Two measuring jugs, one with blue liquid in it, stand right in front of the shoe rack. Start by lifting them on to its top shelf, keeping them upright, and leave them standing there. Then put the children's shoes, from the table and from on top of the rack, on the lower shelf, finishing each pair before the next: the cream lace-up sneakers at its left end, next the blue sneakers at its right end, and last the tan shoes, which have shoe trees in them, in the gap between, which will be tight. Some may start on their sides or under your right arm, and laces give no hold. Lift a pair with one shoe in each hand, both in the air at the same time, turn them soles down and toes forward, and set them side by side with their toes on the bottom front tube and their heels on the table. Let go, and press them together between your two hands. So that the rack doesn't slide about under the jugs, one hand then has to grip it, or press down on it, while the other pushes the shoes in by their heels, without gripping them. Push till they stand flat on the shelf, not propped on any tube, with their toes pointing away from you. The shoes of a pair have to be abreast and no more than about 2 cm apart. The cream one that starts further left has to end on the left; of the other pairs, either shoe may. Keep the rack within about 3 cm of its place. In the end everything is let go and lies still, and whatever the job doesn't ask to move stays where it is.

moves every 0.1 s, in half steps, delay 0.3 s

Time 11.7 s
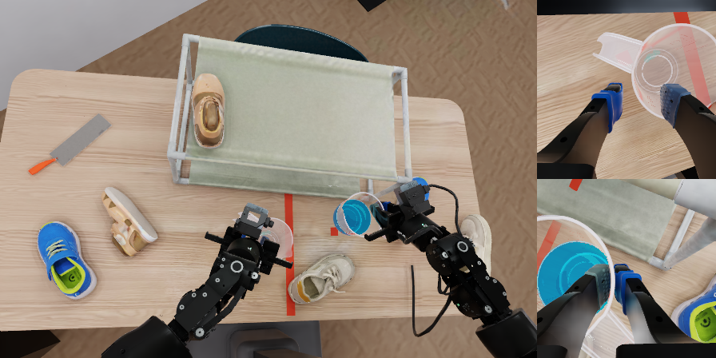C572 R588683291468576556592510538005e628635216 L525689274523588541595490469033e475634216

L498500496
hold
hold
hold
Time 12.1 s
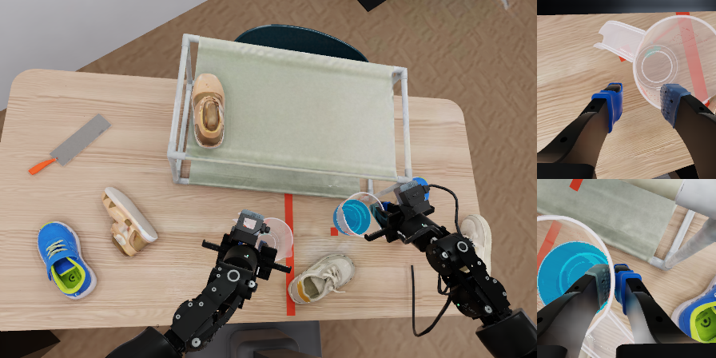C572 R588683291468576556592510539005e628635216 L524689272523588542595489471033e474633213

L500510500502486500500
L500518500504472500500
L510526497502472498500
L512528497502476496500
L512532503502478496500e545538474
L510538507502478498500e554540473
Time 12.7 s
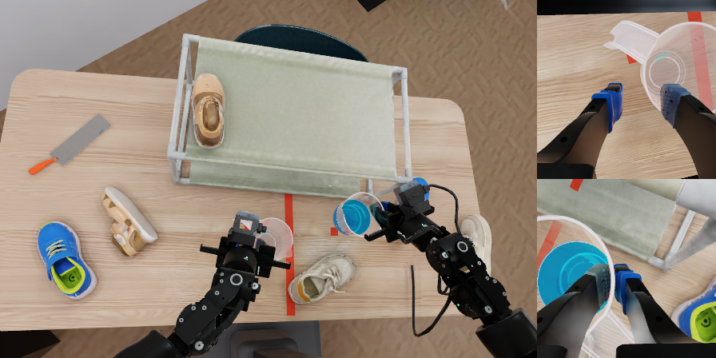C572 R588683291468576556592510539005e628635216 L523691272516587547598491483033e476635212

L514538505500484496500
L516532505498494496500
L508516506500498498468
L506504504500500500468e514508497
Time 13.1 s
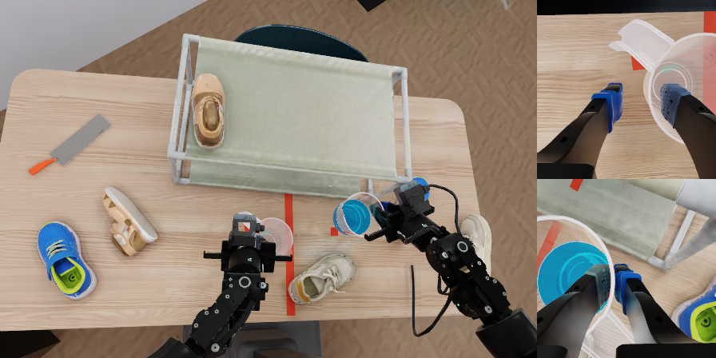C572 R588683291468576556592510539005e628635216 L523697274509585552600491498033e483641209

L506498504502500500481e510506497
L504500500
L506502498
L506502498
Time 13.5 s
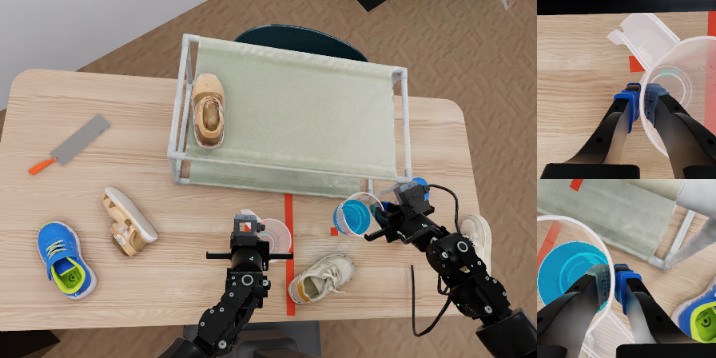C572 R588683291468576556592510539005e628635216 L524700275508585552600491500005e486643208

L504482502
L502462502
L502454506
L496460506e505502488
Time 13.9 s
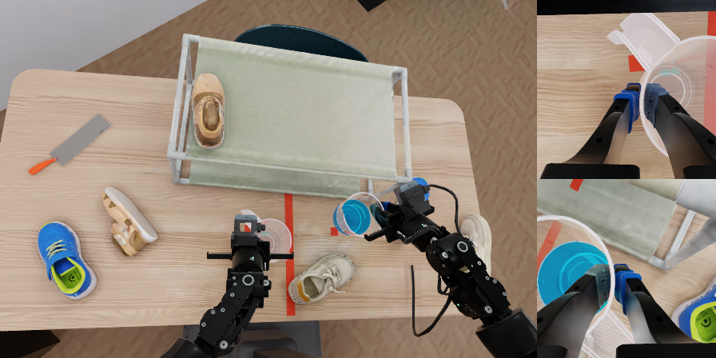C572 R588683291468576556592510539005e628635216 L524700275508585551600490501005e486643208

L496466508e513506483
L500474504
L506482498
L500482502
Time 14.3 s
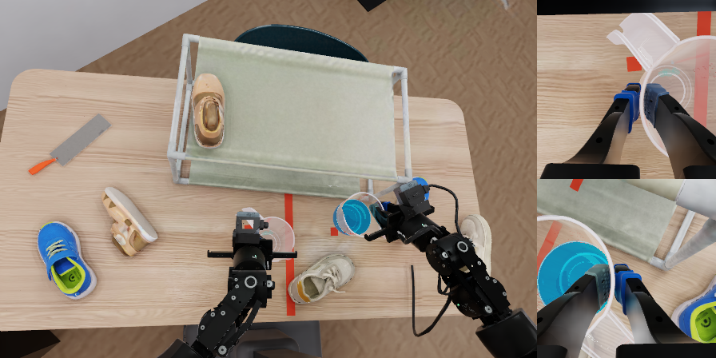C572 R588682291468576556592510539005e628635216 L524693275507585552600491500005e485643207

L498482504e519508485
L498482504e525512481
L502484500
L504490498
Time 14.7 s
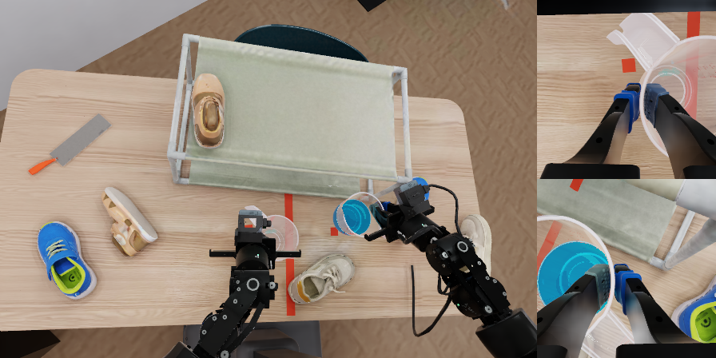C572 R588682291468576556592510539005e628635216 L524689276508585552600491500005e487644206

L500494502
Le512506493
Le512506493
hold
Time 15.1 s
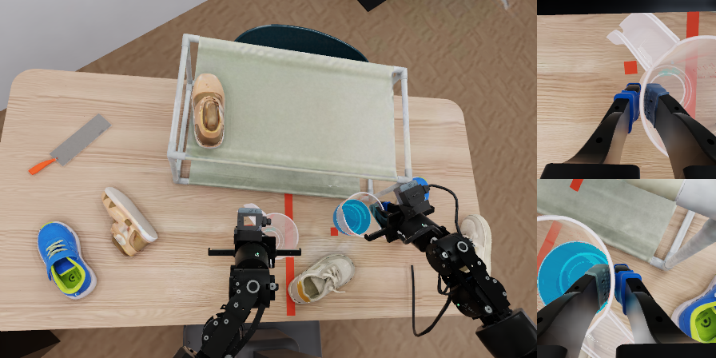C572 R588682291468576556592510539005e628635216 L524687276508585552600490500005e489645204

hold
hold
hold
hold
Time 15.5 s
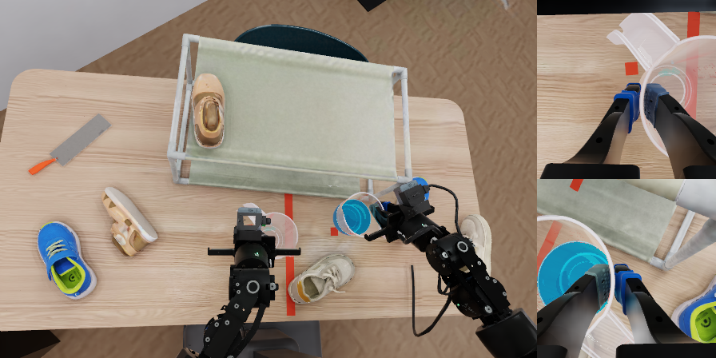C572 R588682291468576556592510539005e628635216 L524687276508585552600490501005e490645204

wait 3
R494474500500502500497 L491474512500510500497
R488450499500504500497 L483448521500518500497
R484426501502504500497 L472416533504520502497
R486418501 L470402532506520502497
R488410503504504498497 L476394531506520502497e468480546
R492410506504504498497 L479392527506516502497e467476552
R493410512504504500497 L480396545506512500497
